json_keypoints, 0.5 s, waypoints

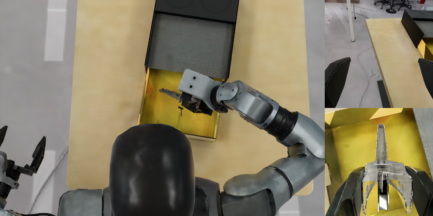R 248 -76 95, 23 51 -83, 91 -42 -1, 44. L 153 285 187, 91 -33 -26, -32 -94 8, 82. Camera 29 0 1027, 20 -1 -98, -4 -100 0
{"right": {"points": [221.3, -137.3, 194.3, 219.1, -62.0, 95.4, 277.7, -89.0, 94.6]}, "left": {"points": [44.4, 324.1, 218.6, 137.2, 236.7, 191.3, 169.7, 332.9, 183.6]}}

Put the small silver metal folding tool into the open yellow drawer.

{"right": {"points": [219.9, -133.1, 173.5, 238.1, -66.2, 75.1, 256.3, -74.5, 74.8]}, "left": {"points": [44.4, 324.2, 218.7, 137.2, 236.8, 191.3, 169.6, 333.0, 183.6]}}
